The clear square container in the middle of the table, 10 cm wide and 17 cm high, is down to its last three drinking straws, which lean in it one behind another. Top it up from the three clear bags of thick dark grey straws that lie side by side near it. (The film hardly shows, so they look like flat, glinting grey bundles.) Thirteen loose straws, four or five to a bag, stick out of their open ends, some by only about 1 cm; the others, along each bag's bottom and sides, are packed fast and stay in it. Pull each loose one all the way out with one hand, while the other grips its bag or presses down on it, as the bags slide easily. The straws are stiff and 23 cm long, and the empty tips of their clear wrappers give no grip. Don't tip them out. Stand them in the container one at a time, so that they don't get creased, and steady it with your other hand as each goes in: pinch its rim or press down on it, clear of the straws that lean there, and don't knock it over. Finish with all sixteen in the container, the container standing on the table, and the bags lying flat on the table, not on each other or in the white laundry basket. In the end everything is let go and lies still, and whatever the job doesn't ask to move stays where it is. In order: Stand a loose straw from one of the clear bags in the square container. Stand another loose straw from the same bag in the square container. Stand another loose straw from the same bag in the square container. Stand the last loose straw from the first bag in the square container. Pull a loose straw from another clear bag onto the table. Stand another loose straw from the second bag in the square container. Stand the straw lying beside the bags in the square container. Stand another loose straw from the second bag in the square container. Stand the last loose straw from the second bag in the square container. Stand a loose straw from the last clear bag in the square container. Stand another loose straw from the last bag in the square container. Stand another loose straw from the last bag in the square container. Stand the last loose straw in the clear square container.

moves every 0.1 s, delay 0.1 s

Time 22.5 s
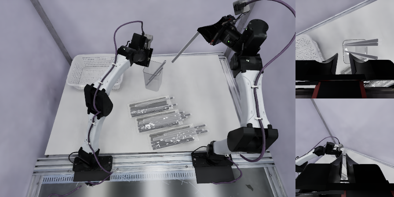C558 R543610400435486575571527566008 L486682429528568567593497464040

R496493497504499499492 L493491509504497500500
R499495498 L497499505
R500497499 L500503500
L502503499
L502503498
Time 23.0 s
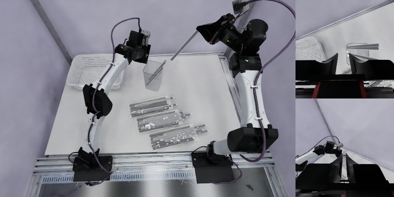C558 R542608399434484574570524568008 L483678432526565571595498468040

L502503498
L502502498
L501502499
L501502499
L500502499
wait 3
